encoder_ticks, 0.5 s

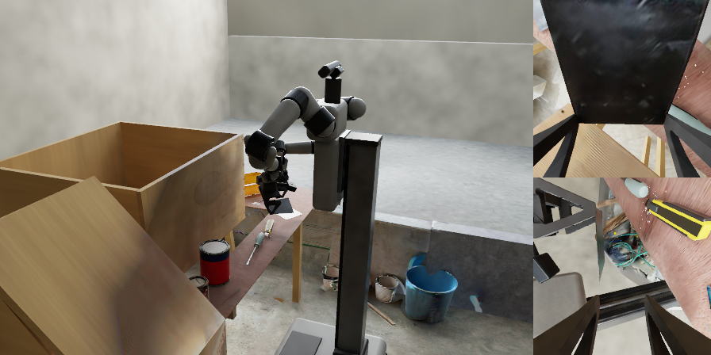R joints 11 51 -9 -127 8 88 -99, 225 -117 129, -41 84 -35, 15 -32 -94, 42. L joints -45 60 -98 -134 -51 24 -45, 224 39 126, 13 -26 -96, -56 77 -29, 81. Camera -453 1739 919, 35 -87 -34, -93 -38 0
2177,2624,1948,598,2134,3054,927,42,1534,2731,933,523,1463,2323,1534,81

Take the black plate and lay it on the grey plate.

2153,2646,1934,622,2261,3032,1015,44,1578,2524,969,587,1435,2398,1455,70
